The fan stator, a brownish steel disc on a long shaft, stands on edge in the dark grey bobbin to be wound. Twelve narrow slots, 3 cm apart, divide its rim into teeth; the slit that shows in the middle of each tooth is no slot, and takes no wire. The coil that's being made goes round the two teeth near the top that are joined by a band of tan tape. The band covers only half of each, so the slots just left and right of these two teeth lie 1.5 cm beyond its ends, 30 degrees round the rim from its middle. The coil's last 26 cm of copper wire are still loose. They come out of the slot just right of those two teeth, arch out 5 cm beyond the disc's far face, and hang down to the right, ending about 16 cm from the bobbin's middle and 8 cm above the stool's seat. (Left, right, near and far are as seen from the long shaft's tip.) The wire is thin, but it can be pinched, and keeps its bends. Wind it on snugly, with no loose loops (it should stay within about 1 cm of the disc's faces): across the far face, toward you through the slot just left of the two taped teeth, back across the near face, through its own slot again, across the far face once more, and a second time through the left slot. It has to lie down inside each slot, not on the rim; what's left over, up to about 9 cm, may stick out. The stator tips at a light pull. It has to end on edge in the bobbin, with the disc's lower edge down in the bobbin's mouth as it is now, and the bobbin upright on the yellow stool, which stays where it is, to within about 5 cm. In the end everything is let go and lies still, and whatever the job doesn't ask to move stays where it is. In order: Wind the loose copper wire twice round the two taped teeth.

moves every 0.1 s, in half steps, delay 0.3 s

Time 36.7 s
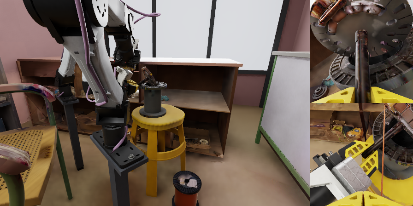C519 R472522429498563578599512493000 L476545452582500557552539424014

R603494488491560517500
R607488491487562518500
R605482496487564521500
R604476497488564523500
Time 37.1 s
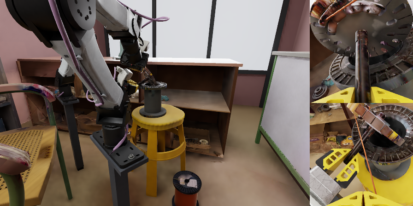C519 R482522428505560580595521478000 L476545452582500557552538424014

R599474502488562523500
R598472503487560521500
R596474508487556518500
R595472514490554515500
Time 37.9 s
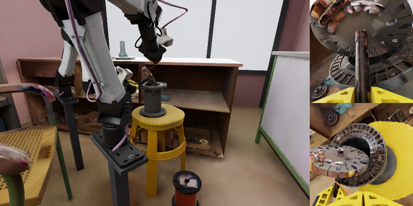C519 R500515434515570569570542442000 L476545452582500557553538424014

R572466542491534500500
R568470544490532499500
R563476547490530499500
R561480548488528500500
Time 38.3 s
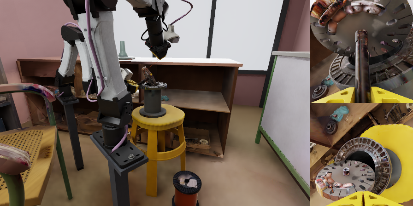C519 R505511441515574566559546434000 L476545452582500557553538424014

R560484551492524493500
R561488553493520488500
R561494553495516482500
R564498558496514481500
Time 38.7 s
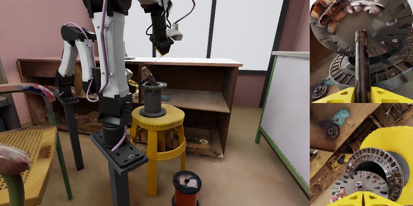C519 R508508450513577562553547430000 L476545452582500557553538424014

R565504560496512477500
R566510562495508475500
R565514560496506472500
R564518561497504470500
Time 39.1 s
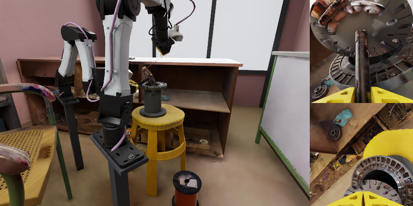C519 R510508459511579560553547429000 L476545452582500557553538424014

R553516558497496465500
R542514559497486458500
R531510560495476455500
R525510562493472451500
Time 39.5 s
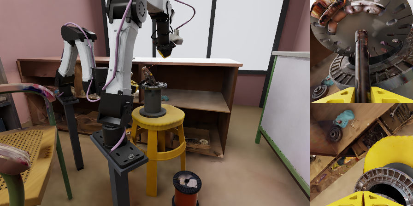C519 R512512468510580559558544431000 L476545452582500557553538424014

R522512561491470450500
R521518555489468451500
R517524548487468452500
R514528542484468451500
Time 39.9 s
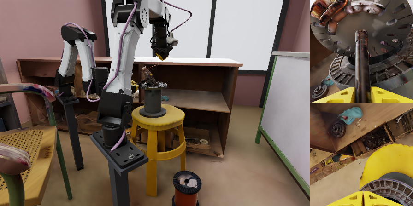C519 R508515476507580560574536443000 L476545452582500557553538424014

R509532536485468453500
R505534534485466453500
R500538530485466453500
R498540529485466453500
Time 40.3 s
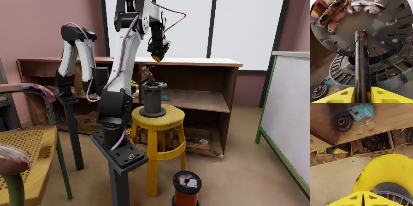C519 R503518484504581559589523462000 L476545452582500557553538424014

R491542525485466456500
R486544524486466458500
R484544516485466460500
R484544513486468462500
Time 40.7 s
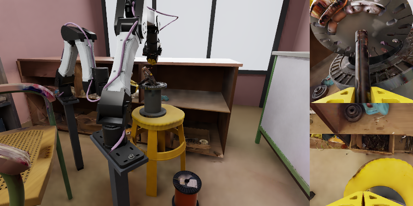C519 R495522488501583555598510484000 L476545452582500557553538424014

R503534510490480466500
R509530509491484468500
R513528507492488470500
R512532505491488471500
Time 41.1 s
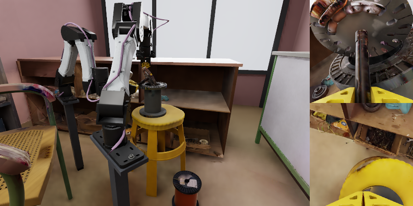C519 R484527489496587550600500507000 L476545452582500557553538424014

R512534505492490473500
R517534506492494473500
R523532508493498474500
R523532508491500475500
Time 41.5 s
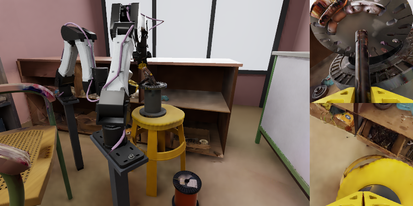C519 R479529488495588547598495519000 L476545452582500557553538424014

R523532508491500475500
R521528509494500476500
R520522512495500475500
R524518514499502478500
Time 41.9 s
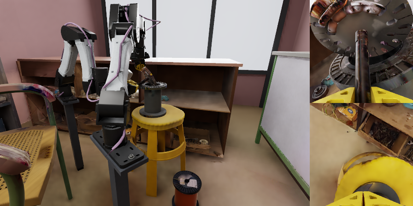C519 R477530487496590544596492525000 L476545452582500557553538424014

R528516517500506479500
R531516519501508481500
R534516520502508483500
R534516520502508483500
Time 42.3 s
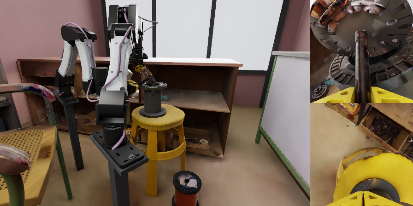C519 R475532485497592540595490530000 L476545452582500557553538424014

R534516520502508483500
R530514517503508485500
R523508517503506489500
R515502515505504493500
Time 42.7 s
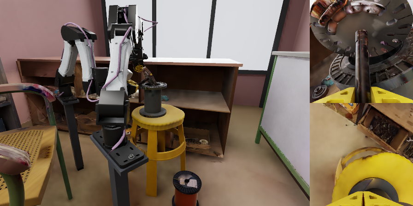C519 R476532486499592539595488529000 L476545452582500557553538424014

R510500513504502495500
R506500510
R502500508
R500498509
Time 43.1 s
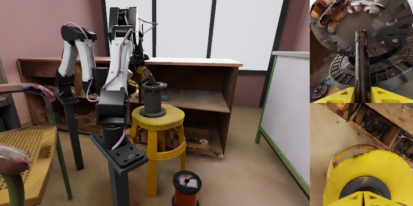C519 R478534486505592539595483527000 L476545452582500557553538424014

R497498506
R496496505
R494496506
R494496506
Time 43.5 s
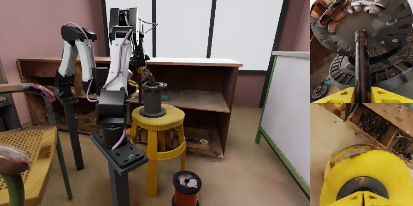C519 R480534487507592539595481527000 L476545452582500557553538424014

R493496504
R495496503
R495498503
R495498503
R498488501505500502500
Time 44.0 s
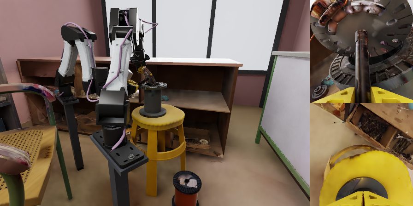C519 R480534487507592539595481527000 L476545452582500557553538424014

R501478502506500499500
R498470501509500500500
R497462502511500499500
R486464499509500500500
R477466497509500500500
R471468493505498497500
R466472489504496495500
R463474484502494495500
R463476479500490496500
R463476475498488497500
R461478471495486496500
R459478468493486495500
